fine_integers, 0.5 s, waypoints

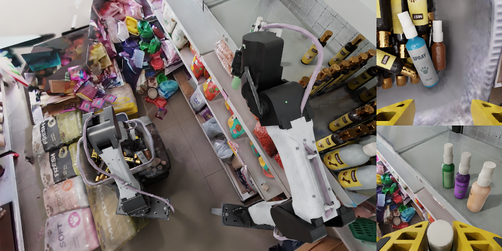R 414 -98 130, 91 -12 -41, -15 -99 -4, 20. L 281 325 -477, 13 -12 -98, 44 -88 17, 48. Camera 17 46 524, 39 2 -92, 9 -100 2
41421,-9802,12958,25886,-2255,16862,1954,28094,32465,-47739,29078,7004,1549,4756

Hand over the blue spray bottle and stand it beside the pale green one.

43118,-15460,15546,23978,-3757,16875,0,27556,34275,-50478,29980,9650,591,4748
